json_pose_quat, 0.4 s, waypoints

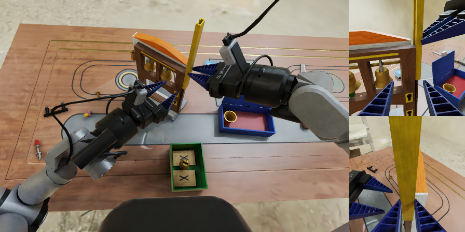R 480 -113 303, 53 77 -36, 83 -56 1, 22. L 461 -50 245, 69 -73 0, -73 -69 0, 49. Camera 141 -7 723, 43 -10 -90, -5 -99 9
{"right": {"position": [0.480, -0.113, 0.303], "rotation": [0.260, -0.728, -0.388, -0.502], "gripper": 0.022}, "left": {"position": [0.461, -0.050, 0.245], "rotation": [0.279, 0.648, -0.281, 0.650], "gripper": 0.049}}

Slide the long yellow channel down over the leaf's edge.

{"right": {"position": [0.480, -0.113, 0.190], "rotation": [0.259, -0.732, -0.388, -0.496], "gripper": 0.000}, "left": {"rotation": [0.280, 0.648, -0.281, 0.650], "gripper": 0.050}}
